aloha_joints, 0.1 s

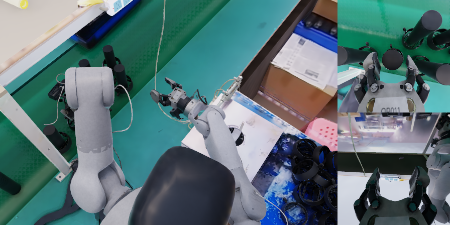R joints -24 -109 24 -43 145 31 -7, 431 377 269, 1 100 1, -100 1 0, 83. L joints 122 68 -48 -120 -142 17 22, 181 655 149, -16 69 -71, 97 22 0, 73. Camera -63 -61 1164, 41 32 -86, 62 -79 0
[2.123, 1.181, -0.832, -2.092, -2.483, 0.299, 0.376, 0.58, -0.426, -1.906, 0.412, -0.757, 2.533, 0.548, -0.124, 0.66]

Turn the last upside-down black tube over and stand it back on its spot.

[2.120, 1.185, -0.830, -2.101, -2.484, 0.295, 0.386, 0.62, -0.426, -1.906, 0.412, -0.757, 2.533, 0.548, -0.124, 0.66]
